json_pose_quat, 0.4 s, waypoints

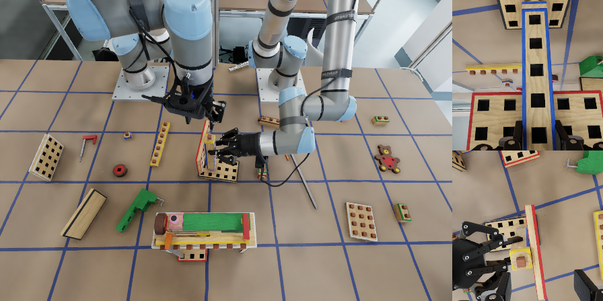R 496 -23 317, 0 0 -100, -26 -97 0, 66. L 496 12 177, -16 -89 -43, 98 -18 -1, 32. Camera 869 24 809, -50 5 -87, 2 100 4
{"right": {"position": [0.496, -0.023, 0.317], "rotation": [0.001, 0.991, -0.132, 0.001], "gripper": 0.066}, "left": {"position": [0.496, 0.012, 0.177], "rotation": [0.339, 0.649, 0.544, -0.410], "gripper": 0.032}}

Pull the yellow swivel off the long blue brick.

{"right": {"position": [0.494, 0.004, 0.294], "rotation": [0.000, 0.997, -0.080, 0.002]}, "left": {"gripper": 0.000}}
